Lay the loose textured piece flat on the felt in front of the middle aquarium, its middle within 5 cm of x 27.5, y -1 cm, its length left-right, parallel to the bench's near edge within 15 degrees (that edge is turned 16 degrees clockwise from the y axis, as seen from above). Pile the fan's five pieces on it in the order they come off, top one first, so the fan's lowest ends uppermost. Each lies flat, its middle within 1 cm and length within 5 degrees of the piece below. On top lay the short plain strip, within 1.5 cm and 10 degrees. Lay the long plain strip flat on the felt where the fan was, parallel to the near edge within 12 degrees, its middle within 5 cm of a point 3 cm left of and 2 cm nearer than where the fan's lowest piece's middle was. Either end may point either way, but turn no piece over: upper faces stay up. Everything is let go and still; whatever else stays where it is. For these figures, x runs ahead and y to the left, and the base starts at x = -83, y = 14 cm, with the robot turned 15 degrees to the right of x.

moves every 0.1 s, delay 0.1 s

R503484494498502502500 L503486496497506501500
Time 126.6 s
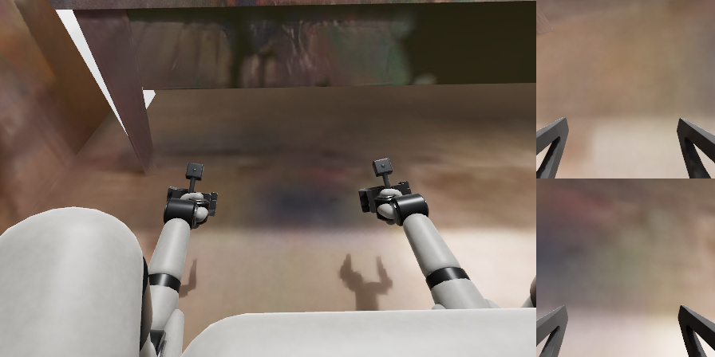C546 R581655386513565574597477503089e572602269 L439655385486567573598521499089e451601268

R508468488496504504500 L506474491493513503500
R513458487497504505500 L507466491493516504500
R517459486497505505500 L506469489492516504500
R512465483495504506500 L506469488492516504500
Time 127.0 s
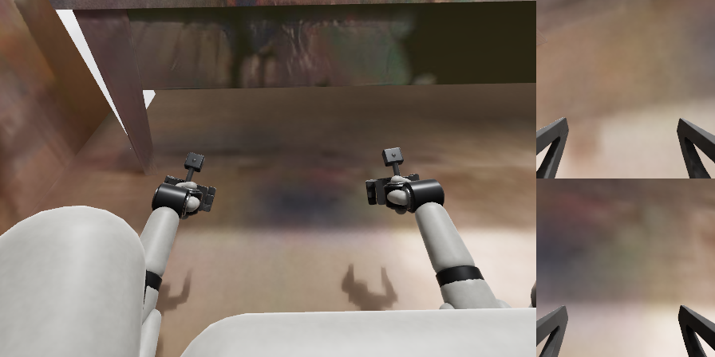C546 R583643382513570570599483499089e574602266 L441644382495572569595524482089e442598266

R509464484495504506500 L505468489492516504500
R510461485496504505500e500498504 L505468490492516504500
R510460487496504505500 L505468490492516504500
R508457489497504506500 L505467490492516505500
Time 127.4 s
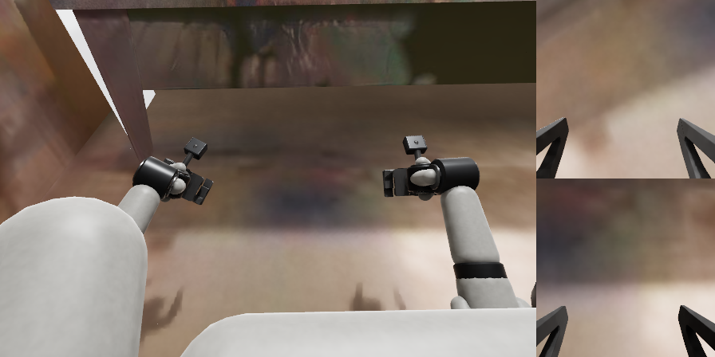C546 R588630373512577562599490494089e575602266 L444630378507579561587525458089e429587267

R508456490497504506500 L504467489492516505500
R509456490497504506500 L504466489492515504500
R508458491501502506500 L502466489492515504500
R512469491498503502500e513474499 L501480494495509503500
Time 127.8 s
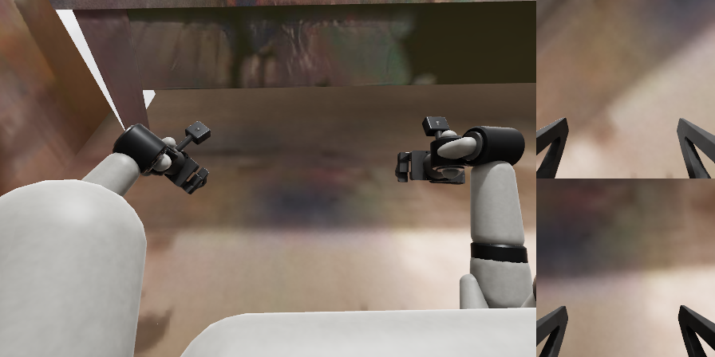C546 R589615369506581559599500490089e576599270 L447617374514586550574524437089e418572271

R515472489499503499500 L501478494495509503500
R503481493497502501500 L502485494495506502500
R507475489500502500500 L500474494495509503500
R507478492498503499500 L498481497497506502500
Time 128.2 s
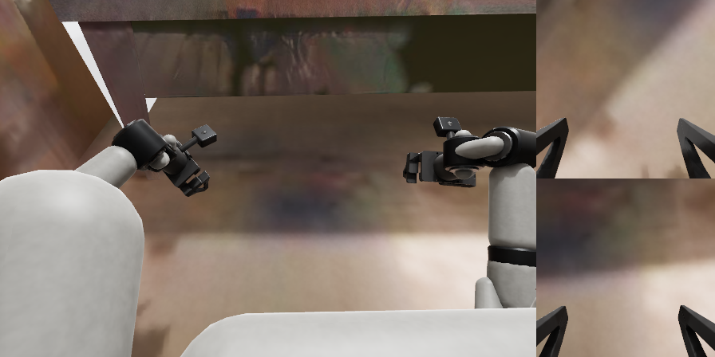C546 R595618360507582557599501487089e582601263 L452621365518589542565521427089e418568266

R508474488497504500500 L501475494495509502500
R509469486501502500500 L501470491493512504500
R507475488498503500500 L501475493495509502500
R507474489499502499500 L497470498497508503500
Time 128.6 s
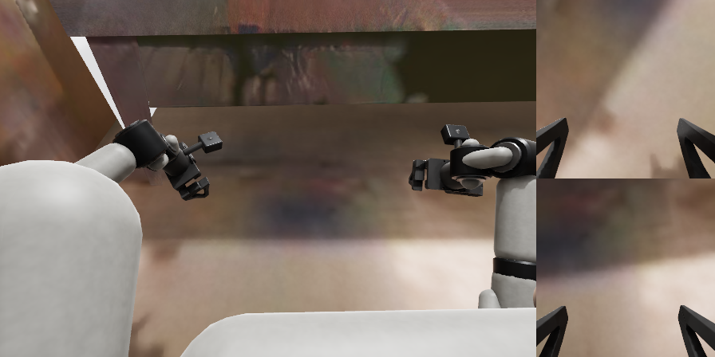C545 R596616361508582557599502485089e581599265 L453617368521592533552518417089e416558272

R505480492497503500500 L498484495496506502500
R508476488499503500500 L502477493494509503500
R506479492498503500500 L499483495496506502500
R508474488497504499500 L504474494495509502500
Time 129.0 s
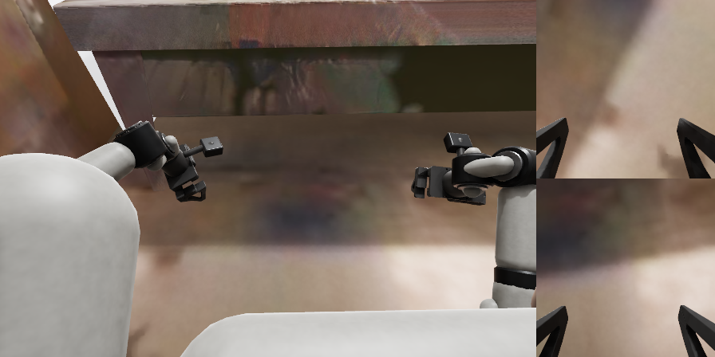C546 R592624357509583555598501481089e574606261 L447626366520594526543515411089e410561273

R509468486501502499500 L502468492493512504500
R508475488498503500500 L503476493495509502500
R508474489499503500500 L500471497497509502500
R505480492497503500500 L499484495496506502500
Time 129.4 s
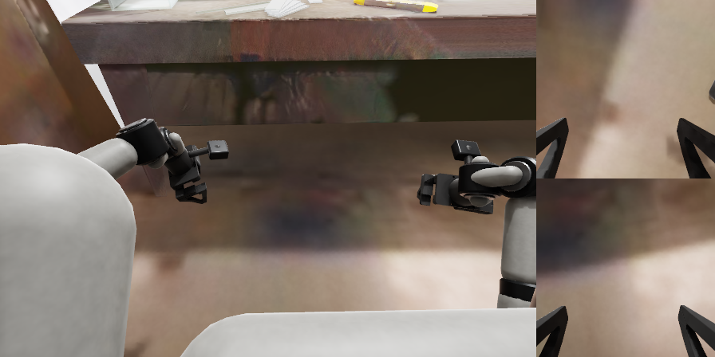C545 R604621350510584554598502479089e584602255 L459621361520597517529510405089e421553272

R508475488497504500500 L503477492494509502500
R510467486501502500500 L504469490493512503500
R508475488498503500500 L504475494495509502500
R507474489499502499500 L501473497496509503500
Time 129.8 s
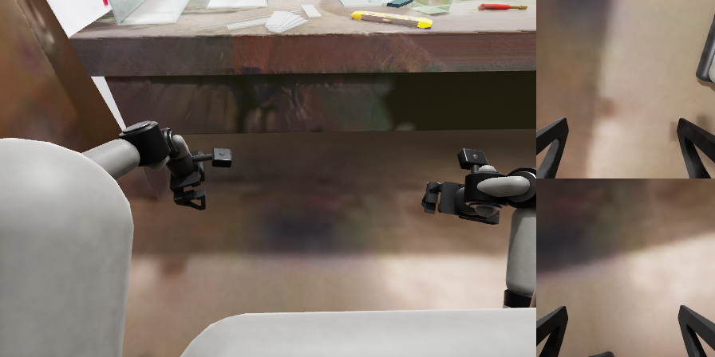C546 R601626345512584553597502474089e576606251 L455626359519598508515505401089e415555275

R504480492497502500500 L501485493495506502500
R507475488497503500500 L508476490498510501500
R509467486501503500500 L510467486501514501500
R507474489498503500500 L506477487500510501500
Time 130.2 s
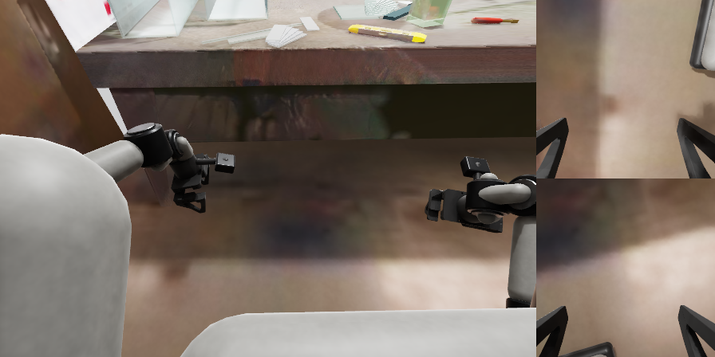C546 R604627343513585551596501473089e578605251 L458626358518598502504502400089e417552276

R505473489497503500500 L503474489500510502500
R507469486500502500500 L506469485500514503500
R508475488498504500500 L506478487499510502500
R506473489497504500500 L504474489500510502500
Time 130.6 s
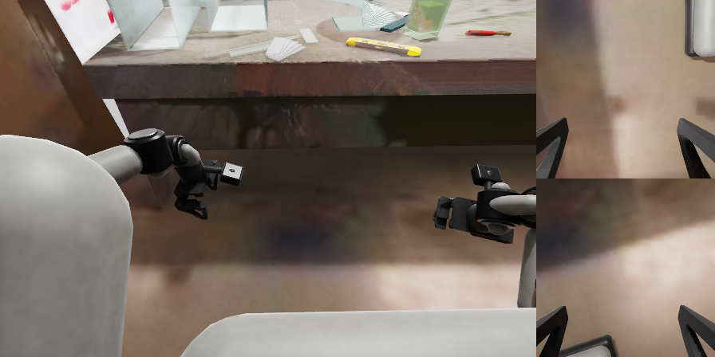C546 R606629341515585550595501470089e577607249 L461627354516599502486504401089e415551274

R507468486500502500500 L507468485500514502500
R507475488497503500500 L506478487499510501500
R507474489498502500500 L504474489500510502500
R503479493497502500500 L502483491500507502500
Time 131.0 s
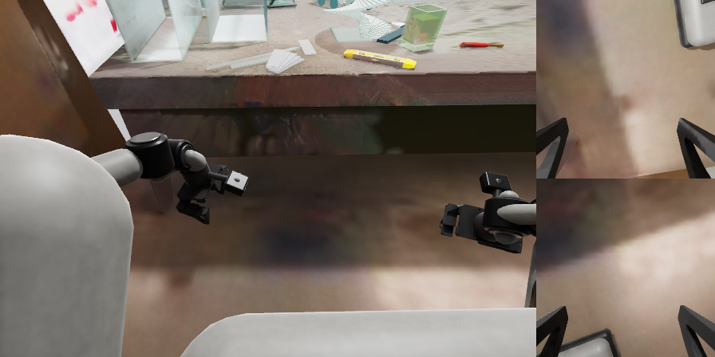C546 R611628334516586548594502466089e577605244 L467624351514599500471505404089e416548274

R507474489497503500500 L506478486500510501500
R509468486500503500500 L509469484500514502500
R507475488499503500500 L506477488500510502500
R506473489498503500500 L505474489500510502500
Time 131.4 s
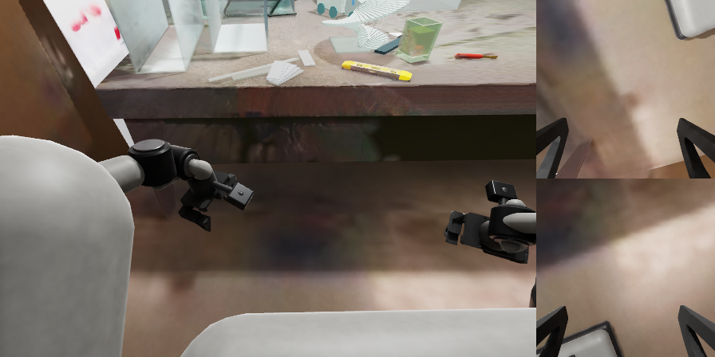C546 R611632331517587546593501463089e575607242 L467628346512599500458505410089e414549272

R506469486500502500500 L508468484500514502500
R507475488498503500500 L506478487499510501500
R506473489497503500500 L504474489500510502500
R507468487500502500500 L506468485500514503500
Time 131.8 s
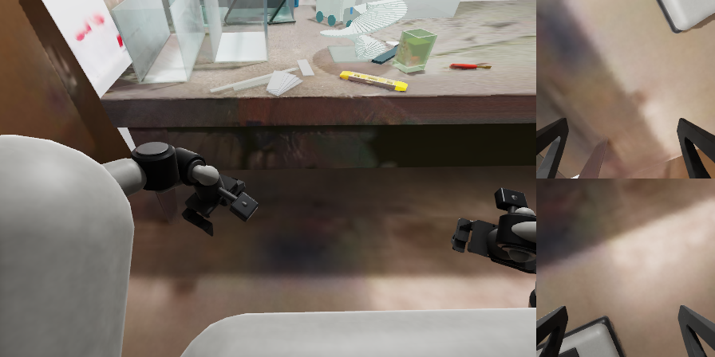C546 R612634326517588545592501462089e575607238 L469627340510600500444505417089e414548270

R507475489498503500500 L507477486499511501500
R506473489497503500500 L505474490500510502500
R506467486498503501500 L506468486501514503500
R511463481501503500500 L512462480500517502500
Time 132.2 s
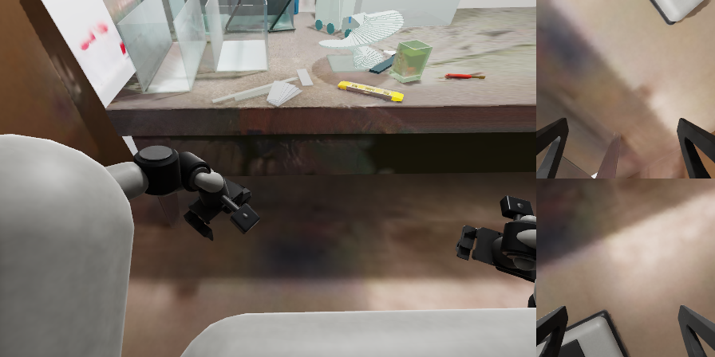C545 R614633324519588543590502457089e572606239 L473626339508600499429505430089e412546274

R506473489498502500500 L505473489500510502500
R505473490497503500500 L502474491501510502500
R508467487500502499500 L507470484500514502500
R508474489498503500500 L507478486499510501500
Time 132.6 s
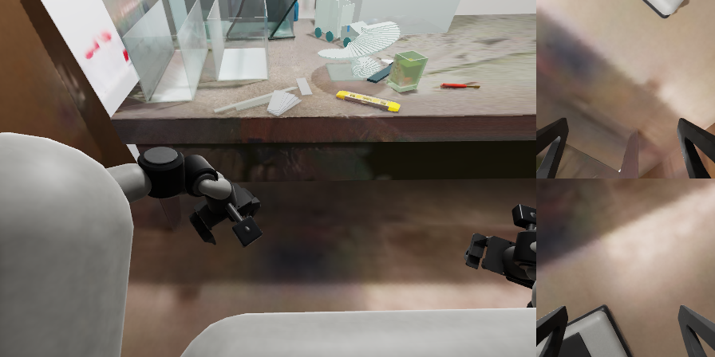C546 R622636315520589541589501454089e578607232 L482627332506600499419504442089e418547270

R504473490497502501500 L506474489500510502500
R506468487499502500500 L507468486500514503500
R507474489498503500500 L507477487499510502500
R506473489497503500500 L508473490501511501500
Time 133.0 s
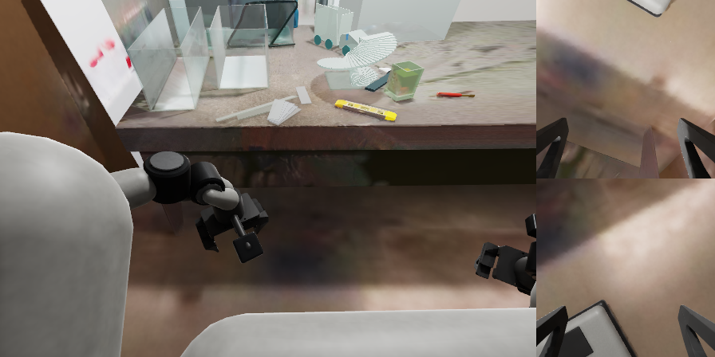C545 R622635311521590539588501452089e576605229 L483626327504600499410503456089e416546270

R507467486498503500500 L510467486501515502500
R511462481500503499500 L511462481500517502500
R506473489498502501500 L507473490500510502500
R505473490497503501500 L506474491501510502500
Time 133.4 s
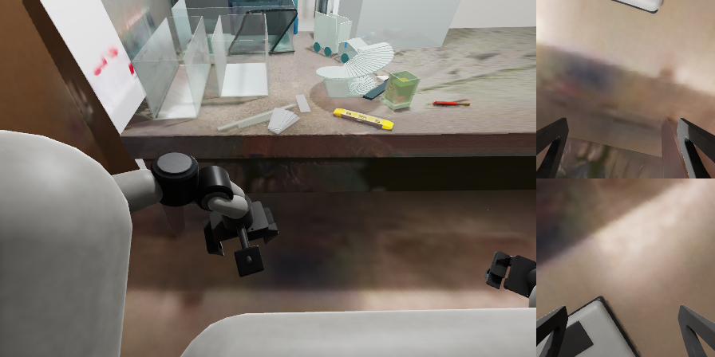C546 R623639306522590537586501448089e573608227 L485627323502600500404502474089e414549272

R504480494 L504483491500507502500e503476504
R504486497 L501492494499503501500e502484503
R503494499e501497499 L500496500
R501498500e502503499 L498500502
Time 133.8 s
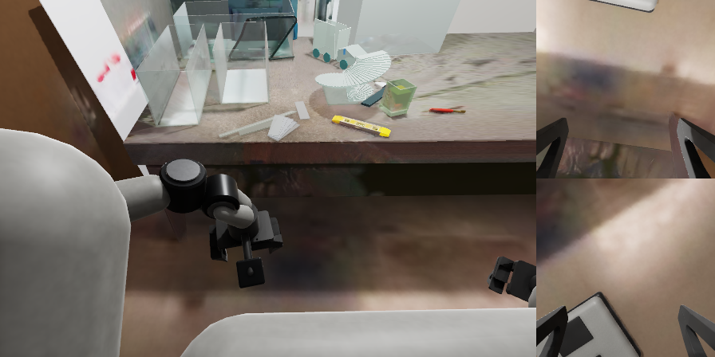C546 R622641303522591535584500446089e571608226 L485630320501600500402501482089e414550274

Re502504498 L499501501
Re502504499 L499501501
Re502504499
Re502504498
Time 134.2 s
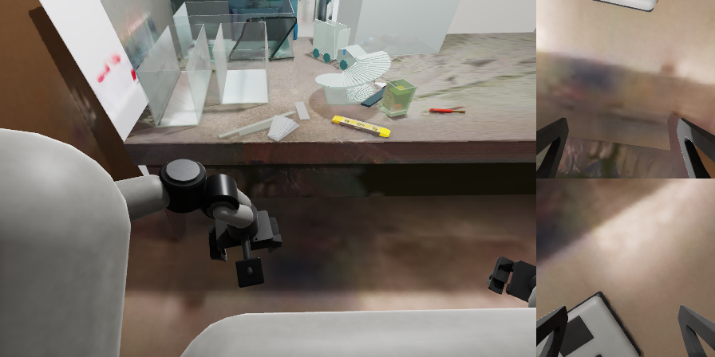C546 R623641303522591535584500446089e571608227 L485630321500600500402500482089e414550274

Re502504498
Re502504498
Re502504498
Re502504498
Re502504498
B505499501
B510498501
B515497500
B518496500
B519496500
B519495500
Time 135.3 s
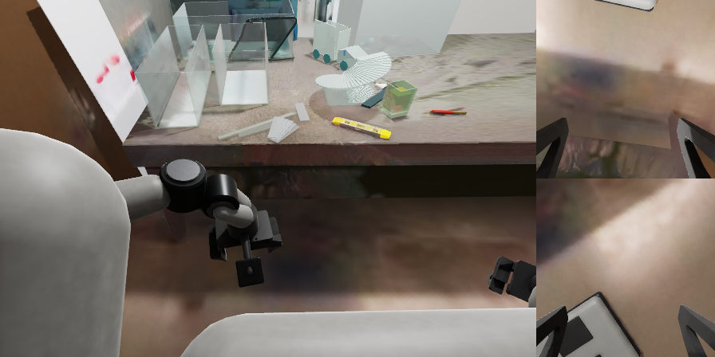C546 R621638303522591535585500448089e571605226 L483627318500600500402500480089e413547269

B519495500
B519495500
B519495500
B519495500
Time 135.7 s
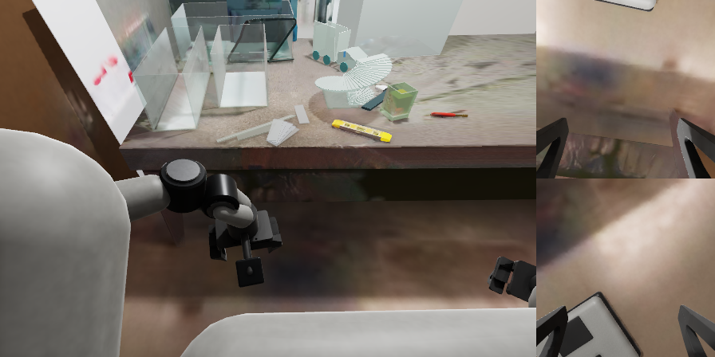C546 R626638309522591535585500447089e575606232 L488628325500600500402500481089e417548277

B518495500
B518496500
B518496500
B519496500
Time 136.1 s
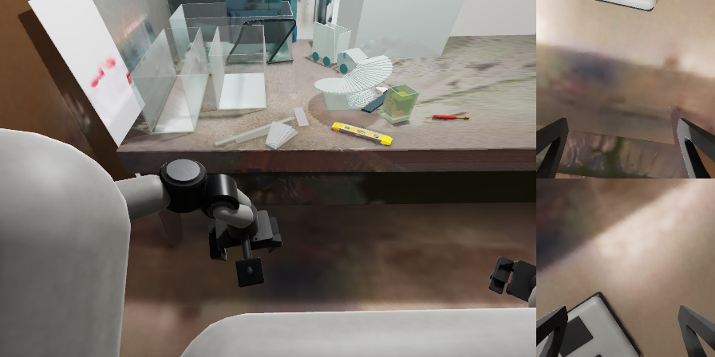C546 R625639309522591535585500447089e574607231 L487629324500600500402500480089e417549275

B519495500
B519495500
B519495500
B519495500
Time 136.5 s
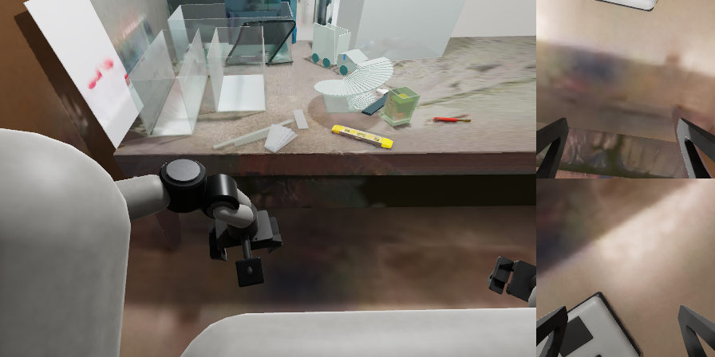C546 R626640302522591535584500446089e574607226 L488629320500600500402500481089e417549272

B519495500
B519495500
B519495500
B519495500
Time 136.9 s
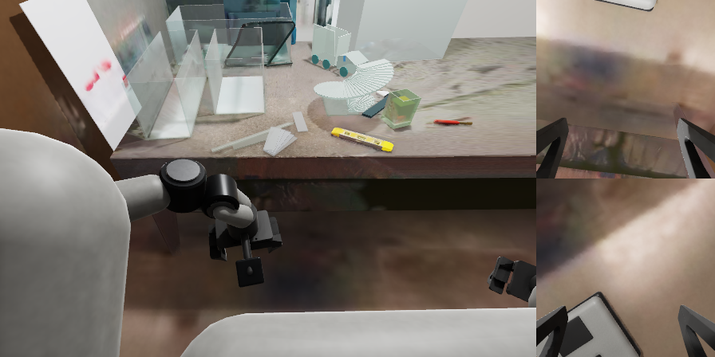C545 R626641306522591535585500447089e574608229 L488630322500600500402500481089e417550275

B519496500
B519496500
B519496500
B519495500
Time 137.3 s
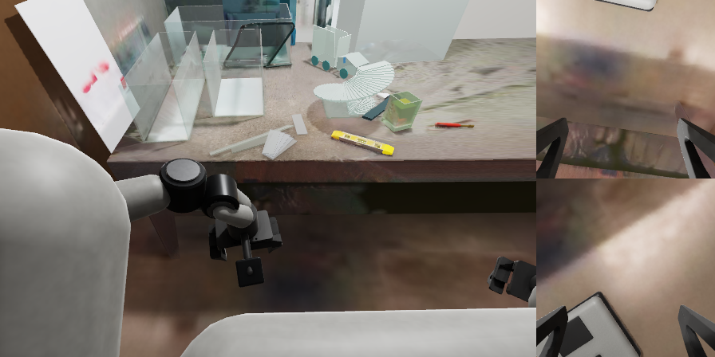C546 R625642308522591535586500448089e575609230 L486631322500600500402500479089e417551273

B519495500
B518495500
B518495500
B518495500
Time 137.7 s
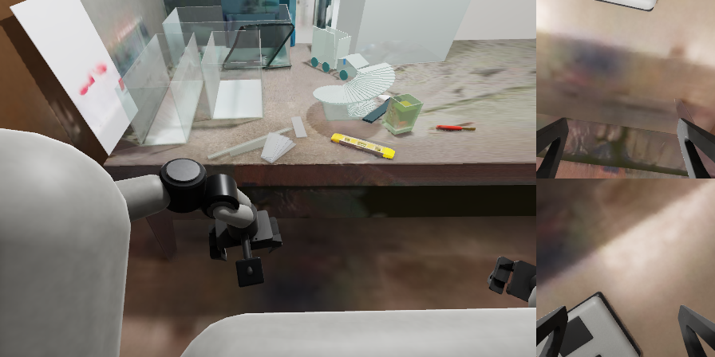C546 R624640306522591535585500447089e573607229 L486629322500600500402500481089e415549274

B519495500
B519495500
B519495500
B519495500
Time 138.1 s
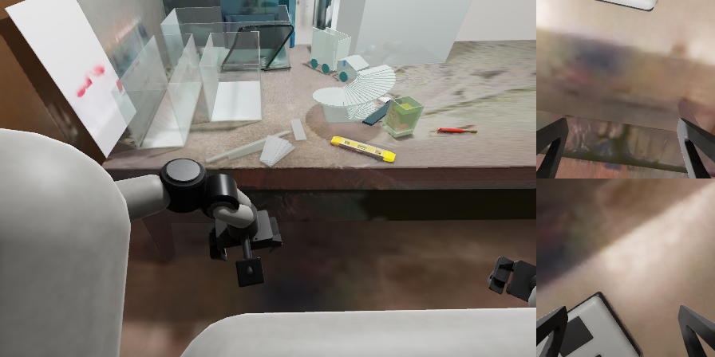C545 R630641308522591535585500447089e579608230 L492630323500600500402500480089e421550275

B519496500
B519496500
B519496500
B519495500
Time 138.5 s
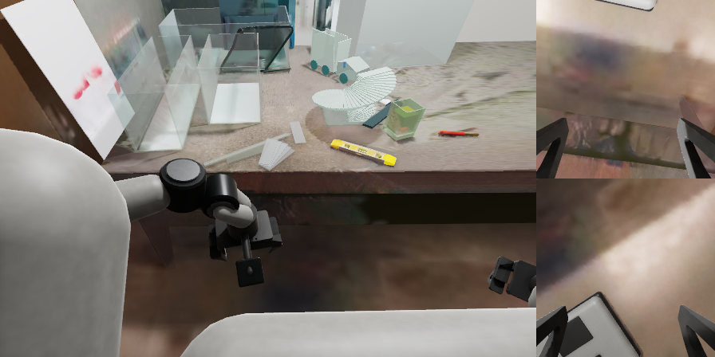C546 R630641300522591535584500446089e578609223 L492631317500600500402500481089e421550270

B519495500
B519495500
B519495500
B519495500
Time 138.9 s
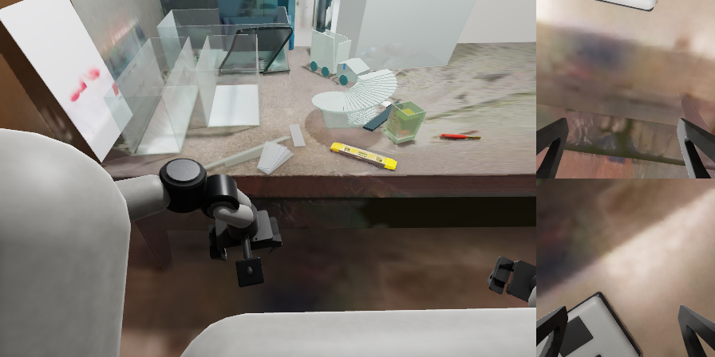C546 R623644304522591535585500447089e572611227 L486633320500600500402500481089e415553272

B519495500
B519495500
B519495500
B518495500
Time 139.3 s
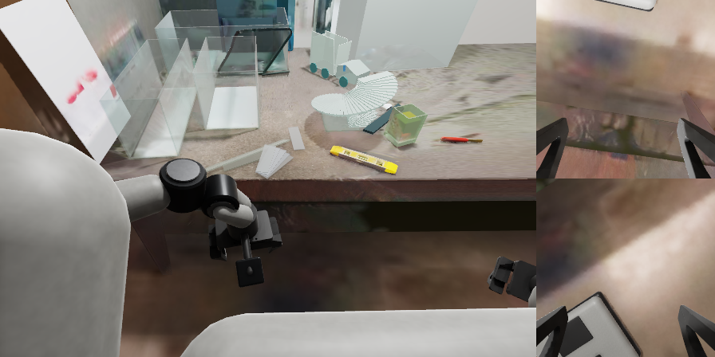C546 R627641306522591535584500446089e575609229 L489631323500600500402500481089e418551275

B518496500
B518496500
B519496500
B519495500
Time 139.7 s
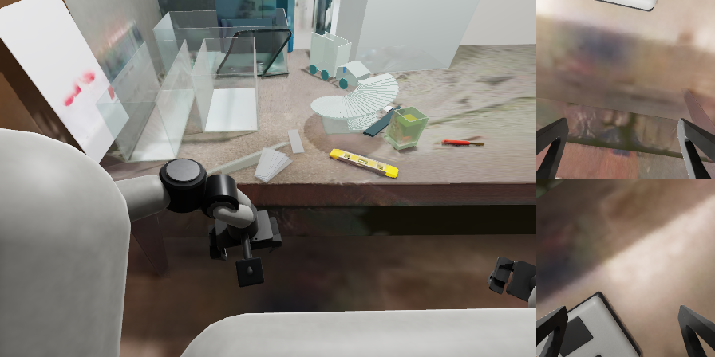C546 R626641306522591535585500447089e575608229 L488630322500600500402500481089e417550274

B519495500
B519495500
B519495500
B519495500
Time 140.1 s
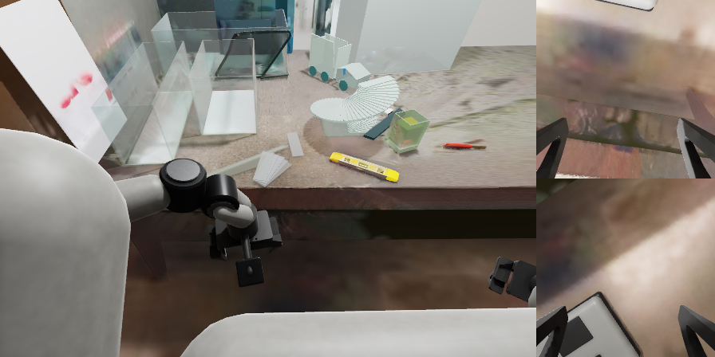C546 R624641305522591535585500447089e573608227 L486631320500600500402500481089e416550272

B519495500
B519495500
B519495500
B519496500
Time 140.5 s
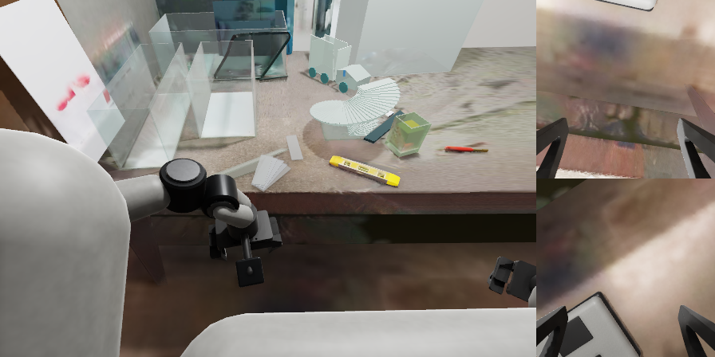C545 R624640305522591535585500447089e573607228 L486629322500600500402500481089e415549274

B519496500
B519496500
B519495500
B519495500
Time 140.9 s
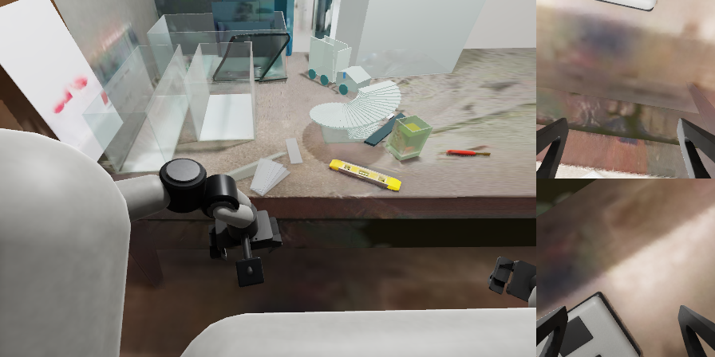C545 R625639305522591535584500446089e573606228 L487628322500600500402500482089e416548275

B518495500
B518495500
B518495500
B519495500
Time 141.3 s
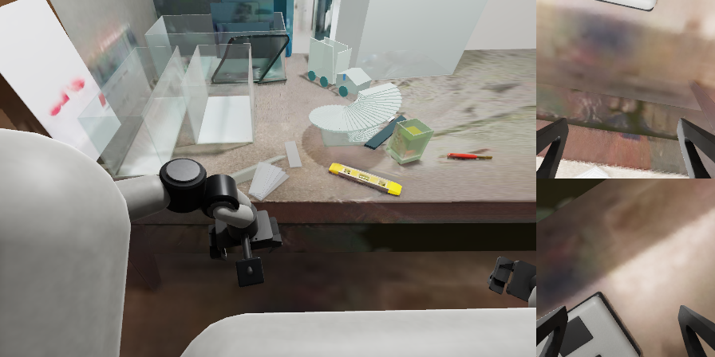C546 R621643308522591535584500446089e570610231 L483632325500600500402500481089e412552277

B519495500
B519495500
B519495500
B519496500
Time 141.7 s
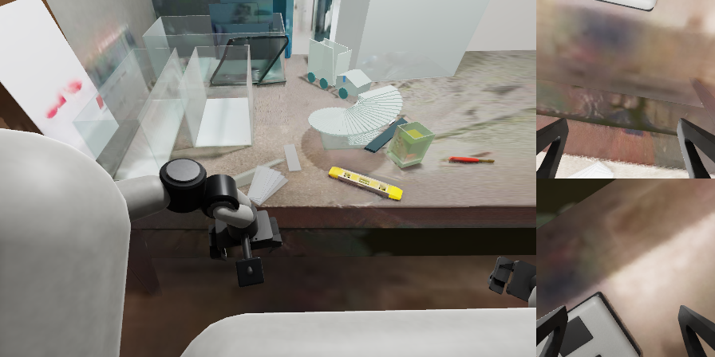C545 R626641306522591535585500447089e576609228 L488631321500600500402500480089e418551273

B519496500
B519496500
B519495500
B519495500
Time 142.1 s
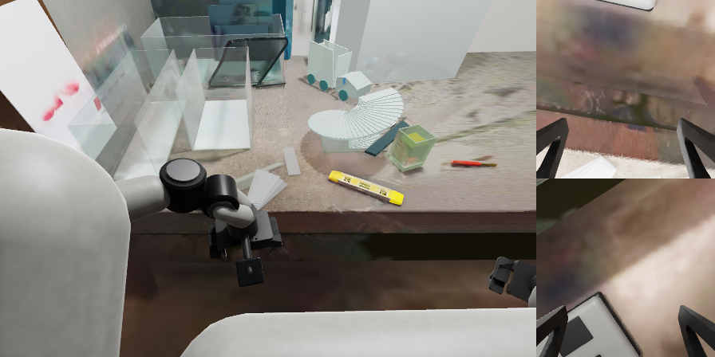C545 R624640303522591535584500446089e572608226 L486630320500600500402500481089e415550273

B519495500
B519495500
B519495500
B519495500
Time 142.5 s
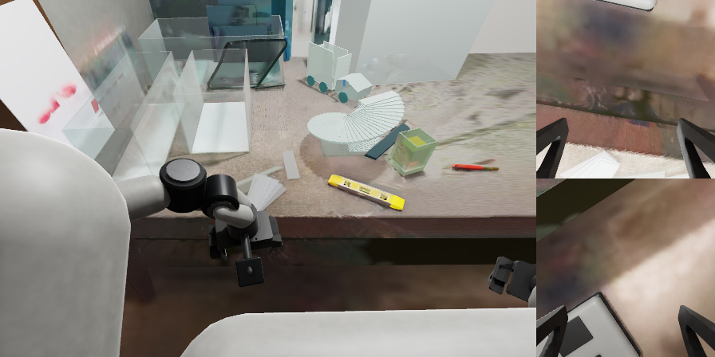C546 R627640305522591535584500446089e575607228 L489629322500600500402500481089e418549274

B519495500
B518495500
B518496500
B518496500
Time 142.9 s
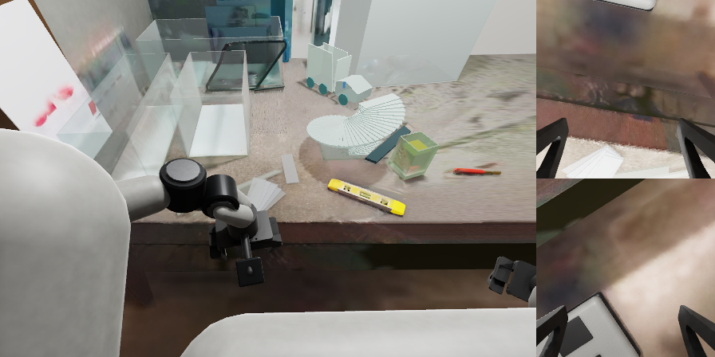C546 R626641306522591535585500447089e575608228 L488630322500600500402500481089e418550274

B519496500
B519495500
B519495500
B519495500
